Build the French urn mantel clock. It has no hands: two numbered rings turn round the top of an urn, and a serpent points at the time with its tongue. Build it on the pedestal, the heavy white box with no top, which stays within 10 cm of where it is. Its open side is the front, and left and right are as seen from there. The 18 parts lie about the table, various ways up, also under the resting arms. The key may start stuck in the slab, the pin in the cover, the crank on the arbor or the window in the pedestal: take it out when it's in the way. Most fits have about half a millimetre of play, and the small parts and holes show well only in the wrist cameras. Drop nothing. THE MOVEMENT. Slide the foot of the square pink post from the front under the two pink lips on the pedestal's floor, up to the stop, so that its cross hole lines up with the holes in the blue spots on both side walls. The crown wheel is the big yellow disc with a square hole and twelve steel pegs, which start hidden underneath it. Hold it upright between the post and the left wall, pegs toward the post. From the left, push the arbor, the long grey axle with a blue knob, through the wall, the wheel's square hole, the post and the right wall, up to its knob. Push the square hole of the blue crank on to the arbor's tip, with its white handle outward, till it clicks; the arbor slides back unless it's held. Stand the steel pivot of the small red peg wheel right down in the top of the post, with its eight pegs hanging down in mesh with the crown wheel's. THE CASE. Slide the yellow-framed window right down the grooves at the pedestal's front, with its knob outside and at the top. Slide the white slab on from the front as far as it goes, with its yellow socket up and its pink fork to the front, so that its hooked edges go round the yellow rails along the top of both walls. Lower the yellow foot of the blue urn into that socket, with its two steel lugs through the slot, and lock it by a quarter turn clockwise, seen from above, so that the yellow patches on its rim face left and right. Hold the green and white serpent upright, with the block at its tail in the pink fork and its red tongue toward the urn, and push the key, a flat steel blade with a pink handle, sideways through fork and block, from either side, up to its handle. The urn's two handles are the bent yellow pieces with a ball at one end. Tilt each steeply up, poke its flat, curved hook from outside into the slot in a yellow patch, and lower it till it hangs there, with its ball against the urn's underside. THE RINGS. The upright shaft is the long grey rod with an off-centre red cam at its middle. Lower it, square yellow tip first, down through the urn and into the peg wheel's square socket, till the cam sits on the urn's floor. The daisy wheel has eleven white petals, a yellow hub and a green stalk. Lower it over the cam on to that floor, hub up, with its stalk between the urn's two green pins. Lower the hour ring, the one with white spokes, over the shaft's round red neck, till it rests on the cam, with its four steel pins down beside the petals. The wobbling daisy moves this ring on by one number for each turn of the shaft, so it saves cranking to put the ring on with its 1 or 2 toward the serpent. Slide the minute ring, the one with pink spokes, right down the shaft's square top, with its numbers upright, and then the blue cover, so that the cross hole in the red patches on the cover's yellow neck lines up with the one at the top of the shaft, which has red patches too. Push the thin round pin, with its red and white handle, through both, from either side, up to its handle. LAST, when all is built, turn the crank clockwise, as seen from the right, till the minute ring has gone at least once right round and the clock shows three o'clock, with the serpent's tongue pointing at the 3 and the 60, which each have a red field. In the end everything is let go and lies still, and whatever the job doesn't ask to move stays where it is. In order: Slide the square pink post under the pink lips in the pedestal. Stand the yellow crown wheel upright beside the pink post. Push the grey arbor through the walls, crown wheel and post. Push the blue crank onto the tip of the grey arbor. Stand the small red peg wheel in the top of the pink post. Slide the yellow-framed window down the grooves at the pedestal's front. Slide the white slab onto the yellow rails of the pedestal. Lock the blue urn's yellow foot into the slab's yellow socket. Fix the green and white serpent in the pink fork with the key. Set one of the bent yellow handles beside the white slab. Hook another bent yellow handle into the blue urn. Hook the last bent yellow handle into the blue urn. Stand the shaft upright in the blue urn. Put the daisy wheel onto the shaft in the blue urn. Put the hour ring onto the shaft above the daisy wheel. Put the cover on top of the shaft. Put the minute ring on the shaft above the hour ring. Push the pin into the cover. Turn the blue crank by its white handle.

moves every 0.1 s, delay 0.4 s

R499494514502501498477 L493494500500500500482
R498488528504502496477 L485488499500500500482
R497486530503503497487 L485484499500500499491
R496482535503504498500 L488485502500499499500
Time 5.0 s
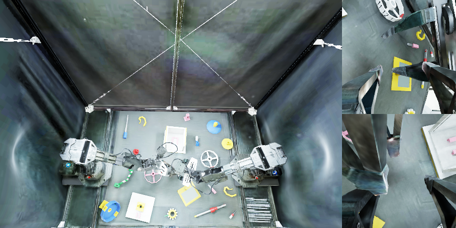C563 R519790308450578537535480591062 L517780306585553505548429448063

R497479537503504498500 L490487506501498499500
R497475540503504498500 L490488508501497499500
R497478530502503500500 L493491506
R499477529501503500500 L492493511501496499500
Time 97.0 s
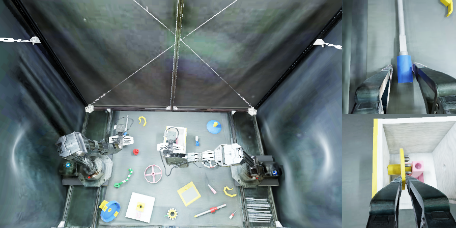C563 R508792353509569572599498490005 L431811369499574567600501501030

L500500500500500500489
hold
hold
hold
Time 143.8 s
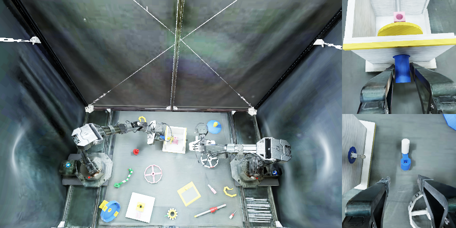C563 R551795348497590543599498511040 L499798358571570494492500400021

R502508500
R503507500
R503508500
R502506500
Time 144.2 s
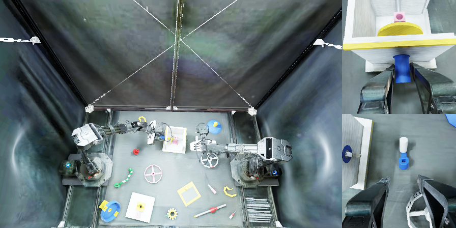C563 R552796348496591541599499511040 L499798358571570494492500400021

R501505500
R501504500
R500502500
hold
hold
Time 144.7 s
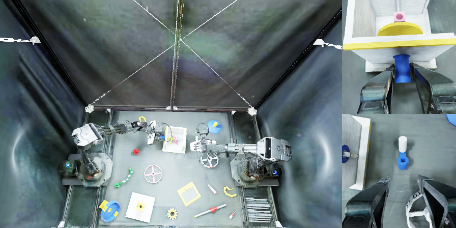C563 R553798348497591541599499511040 L499798358571570494492500400021

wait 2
R500510505
R500518508
R501520509501501499500
R502517507
R502515506
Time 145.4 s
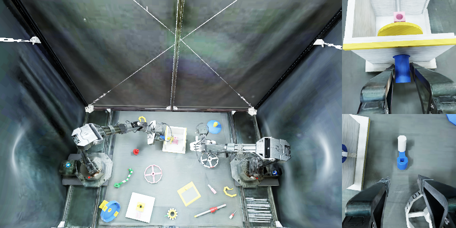C563 R553799348497592540599498511040 L499798358571570494492500400021

R502514505
R502511505
R502509504
R502509503
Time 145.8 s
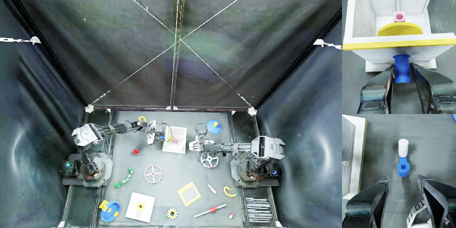C563 R552805351498591541599497511040 L499798358571570494492500400021

R502508503
R502507503
R502506503
R502504502
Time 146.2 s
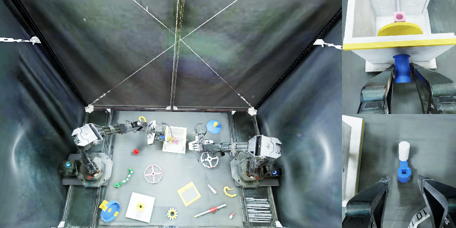C563 R552808352498591541599497511040 L499798358571570494492500400021

R502502501
R503501501500501500489
R502501500500501500489
R502501500500501500493
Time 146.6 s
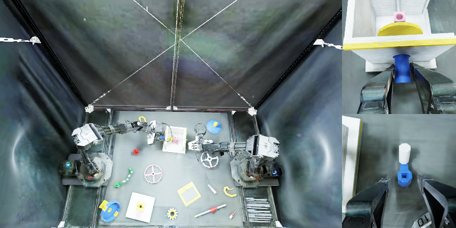C563 R552811353498591541599497511040 L499798358571570494492500400021

hold
hold
hold
R501500500500500500479
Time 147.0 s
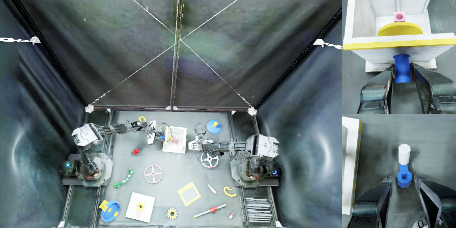C563 R552811354498591541599497511030 L499798358571570494492500400021

R501500500500500500479
R500500500500500500489
R499499500500500500489
R500500500500500500489
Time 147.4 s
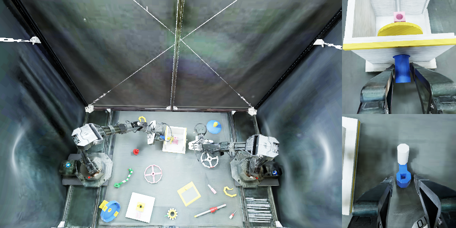C563 R553811354498591541599497510025 L499798358571570494492500400021

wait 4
R502483500500502501490
R504466501499503502490
R509462501497509507490
R513466501495514511490
R517475500494517512490
R520484498493517511490
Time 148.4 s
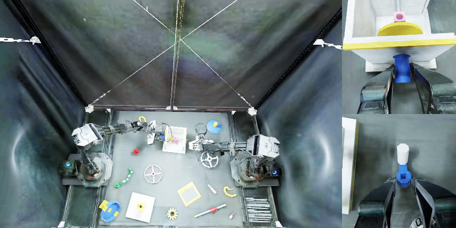C563 R554809353499591541600497509020 L499798358571570494492500400021

R519490497493517511490
R516493497493518512490
R509496495493518512490
R504498494492517512490
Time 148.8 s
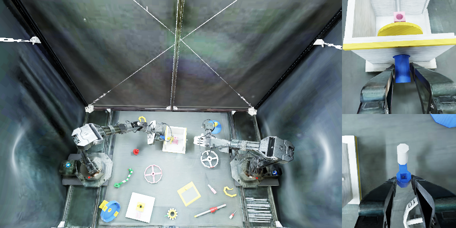C563 R559799354496593535599508492020 L499798358571570494492500400021

R499500494491516511490
R495501494491517511490
R492502495490517511490
R489502495490517511490
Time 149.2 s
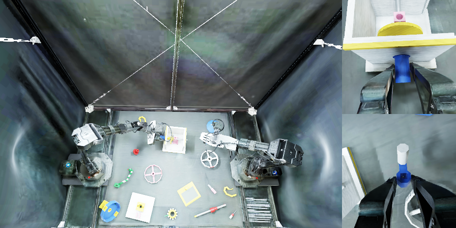C563 R565796353490595528593519469020 L499798358571570494492500400021

R487501496490517511490
R486502496490517510490
R485504497490517509490
R483503499490517509490
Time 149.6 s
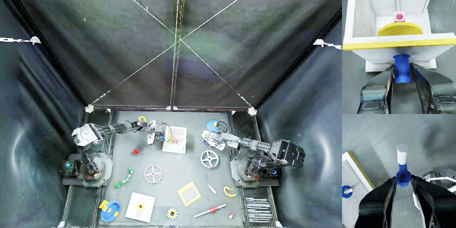C563 R563797351483597520582525448020 L499798358571570494492500400021

R481502500490517509490
R479500502490517510490
R478499504490517510490
R478499505490518509490
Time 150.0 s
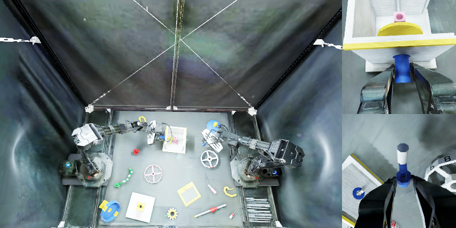C563 R560798349475596512565526429020 L499798358571570494492500400021

R479499507490518509490
R479499507490518509490
R480498509491518509490
R480498510491519509490
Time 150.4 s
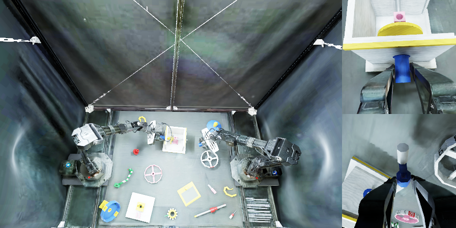C563 R554799348468594505546521414020 L499798358571570494492500400021

R481498511491518508490
R483498510493515507490
R486498509494512506490
R490498507497508504490
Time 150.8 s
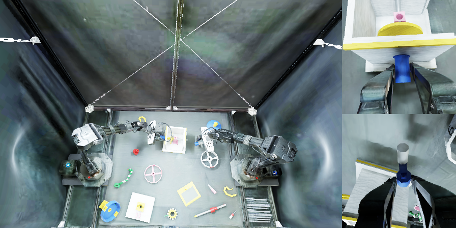C563 R549800350460592502524512404020 L499798358571570494492500400021

R491498507497507504490
R490498507496508504490
R489497509496509505490
R489497509496510505490
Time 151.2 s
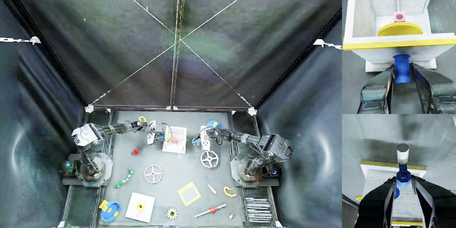C563 R545800352454589501507504400020 L499798358571570494492500400021

R491497507497507504490
R493497505499503502490
R495497503
R496497503
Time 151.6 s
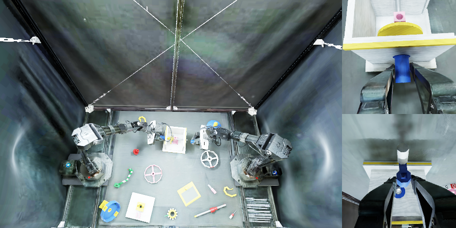C563 R543800353452588501499500400020 L499798358571570494492500400021

R496498503
R496498503
R497498502
R498499501
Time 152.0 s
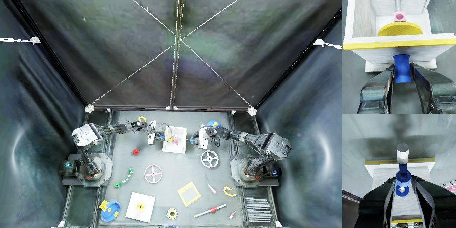C563 R542800354450587501493497400020 L499798358571570494492500400021

hold
hold
hold
hold
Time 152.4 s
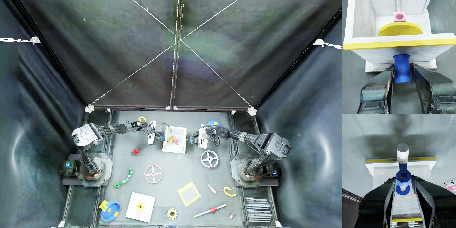C563 R541800354450586501493497400020 L499798358571570494492500400021

hold
R497500500
R495499500
R493499500500501501490
R493499499
R495500498
R497500497
R498499498
hold
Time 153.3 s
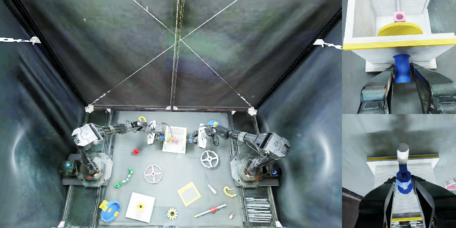C563 R540799355449586502492497400020 L499798358571570494492500400021

R499500498
R499500498
R498499499
hold
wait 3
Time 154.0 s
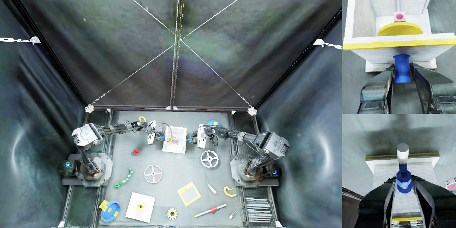C563 R539799355449586502492497400020 L499798358571570494492500400021

hold
hold
R501501499
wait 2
R499500499
R499501500
R498501501
R496499501
R496499501
R496498501
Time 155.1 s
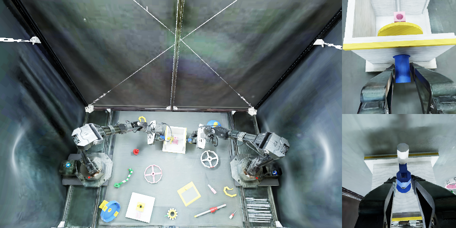C563 R538799355449586502492497400020 L499798358571570494492500400021

R497500501
R496499501
R495499501
R496499501
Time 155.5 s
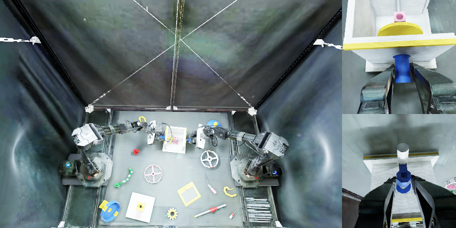C563 R537799355449586502492497400020 L499798358571570494492500400021

R495499500
R494500501
R492500501
R492500502
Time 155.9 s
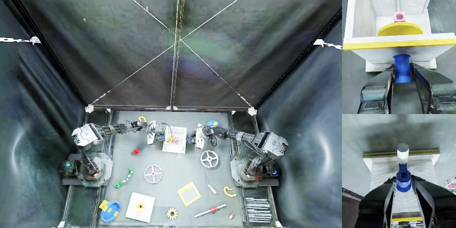C563 R536799355449586502492497400020 L499798358571570494492500400021

R492500501
R491499501
R494499501
R498500501
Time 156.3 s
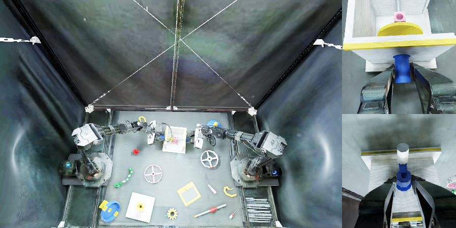C563 R534799355449586502491497400020 L499798358571570494492500400021

R498500501
R497499501
R498500500
R498500501
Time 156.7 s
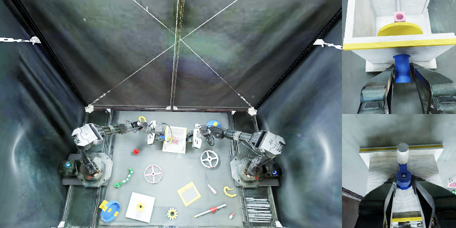C563 R532799355449586502492497400020 L499798358571570494492500400021

R498500501
R498500501
R498499500
R498500501
R497499500
R498499501
R498499501
R498500501
R498500500
R498499501
R497499500
R498500501
R498500501500500500516 L500500500500500500516
R498499501499500500516 L501500500500500500516
R499499500500500500512 L500500500500500500511
L499501499
L499501498
L499501498
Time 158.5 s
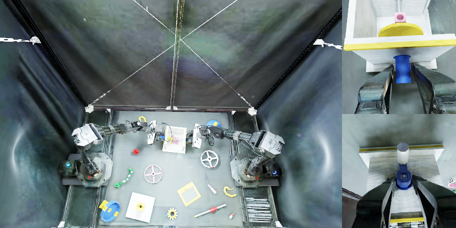C563 R532800355449586502492497400029 L499798359571570495493500400030

L499502498
R504492500 L493496499
R508484500 L487490500
R514474499 L478479502
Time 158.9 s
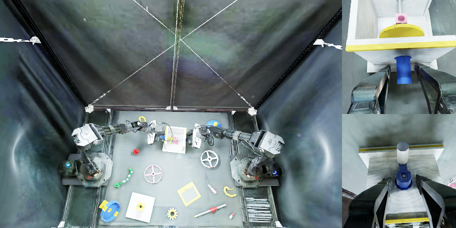C563 R532800355449586501492497400035 L499798359571570495493500400036

R520468499 L472472506
R517479501 L478481506
R511492501 L488491505
R507501500 L494498502
R506502500 L496499501
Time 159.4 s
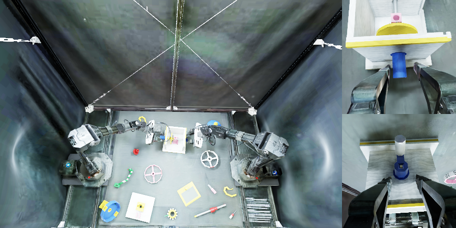C563 R534793355449586501493497400035 L495794358571570494491500400036

R506503500 L496499501
R505503500 L497499502
R504502501 L498499502
R502501500
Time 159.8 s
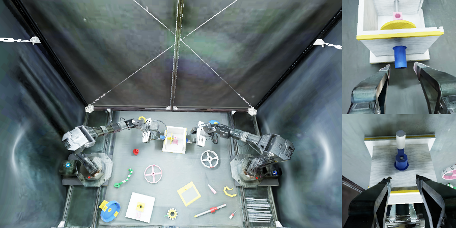C563 R536789355448586502493498400035 L492790358571570494491500400036

hold
hold
hold
hold
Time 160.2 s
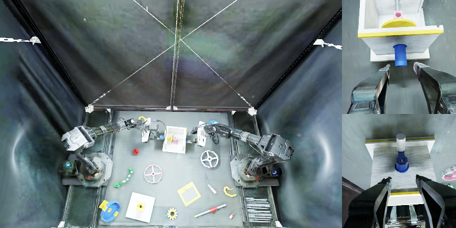C563 R537790355449586502492497400035 L491790359571570495492500400036

L494497494503505500500
L487497487506511502500
L480495481508516504500
L475496477509519505500
L474498477510521506500
L474500477510521506500
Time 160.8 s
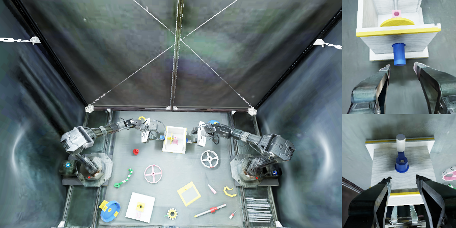C563 R537790355449586502492497400035 L490790358571571494489502401036

L477503478509521507500
L480506477507521507500
L484508478507522508500
L486510476506523508500
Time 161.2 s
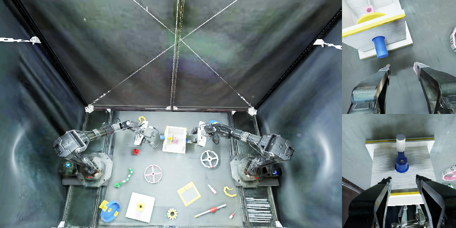C563 R537790355449586502492497400035 L482788350564575487467512406036

L489510478506523508500
L489510479506523508500
L491510481506523508500
L492509483506523508500
